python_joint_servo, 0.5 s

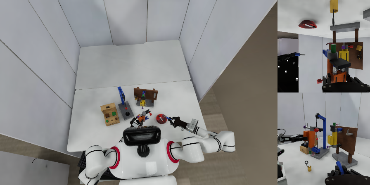R joints 3 68 -159 -59 -157 70 203, 280 -243 167, 58 77 -26, 80 -60 0, 13. L joints 20 -114 144 78 178 -42 -1, 288 -1 209, 76 -65 5, 65 76 0, 45. Camera -112 20 1326, 49 -3 -87, -10 -100 -2
right.servo_j([0.058, 1.189, -2.772, -1.031, -2.739, 1.224, 3.542])
right.gripper.move(0.013)
left.servo_j([0.352, -1.981, 2.509, 1.355, 3.098, -0.740, -0.010])
left.gripper.move(0.045)

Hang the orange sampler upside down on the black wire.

right.gripper.move(0.000)
left.servo_j([0.447, -1.950, 2.497, 1.303, 2.930, -0.929, 0.131])
left.gripper.move(0.034)
